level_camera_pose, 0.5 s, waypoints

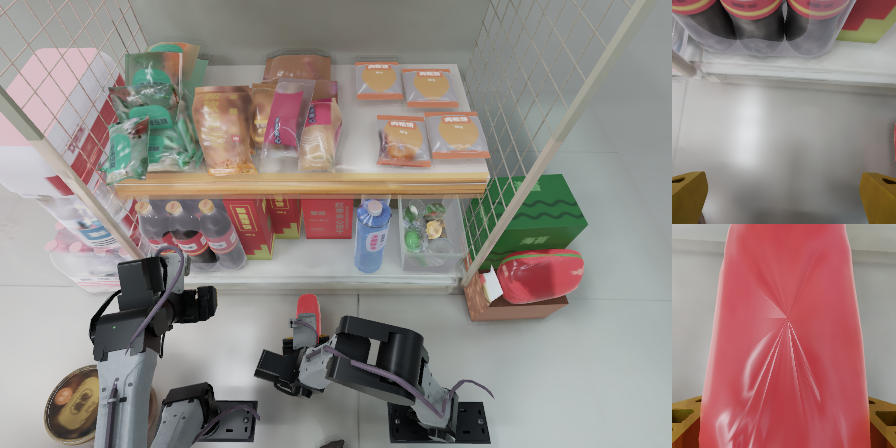R -79 960 285, -1 73 69, 100 -4 6, 57. L -317 738 308, -4 83 56, 100 0 7, 79. Camera 1048, -1 83 55, 100 1 0
R480740321499573569600496506057 L421684327496583556600500507079

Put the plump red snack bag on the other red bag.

R479739322498572570600497506055 L420685327496583556600501506080
